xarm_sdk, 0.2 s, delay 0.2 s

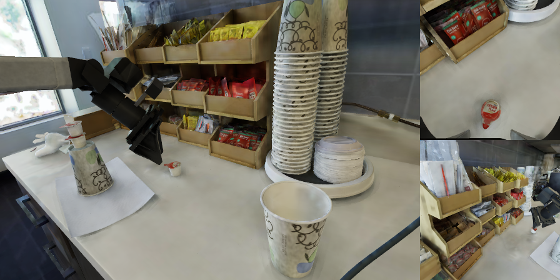R 505 -32 62, 50 -43 -75, -65 -76 0, 55. Camera 206 -502 320, 67 63 -39, 66 -75 -10
arm.set_servo_cartesian([504.9, -31.5, 62.1, 180.0, -41.7, -40.8])
arm.set_gripper_position(632)

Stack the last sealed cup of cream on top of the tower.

arm.set_servo_cartesian([509.6, -34.9, 66.8, 181.1, -42.9, -42.0])
arm.set_gripper_position(625)
